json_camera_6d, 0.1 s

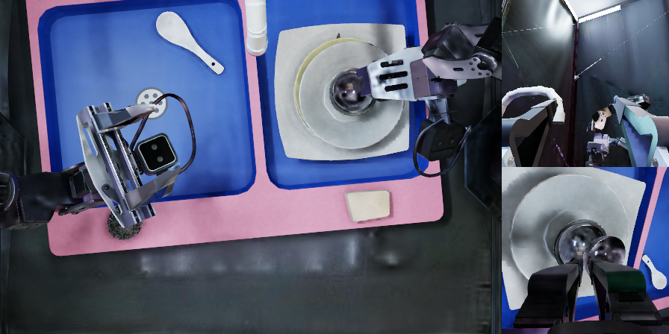R 170 -117 728, -38 5 92, -91 18 -38, 4. L -98 -28 546, 70 -31 -64, 40 92 -1, 62. Camera 859, 1 1 -100
{"right": {"position": [0.170, -0.117, 0.728], "rotation": [0.186, 0.982, 0.020, -0.907, 0.179, -0.382], "gripper": 0.004}, "left": {"position": [-0.098, -0.028, 0.546], "rotation": [-0.591, 0.248, -0.768, 0.398, 0.917, -0.010], "gripper": 0.062}}

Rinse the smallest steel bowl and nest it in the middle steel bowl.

{"right": {"position": [0.174, -0.118, 0.747], "rotation": [0.177, 0.984, 0.013, -0.911, 0.169, -0.376], "gripper": 0.000}, "left": {"position": [-0.096, -0.029, 0.557], "rotation": [-0.569, 0.248, -0.784, 0.399, 0.917, 0.001], "gripper": 0.063}}
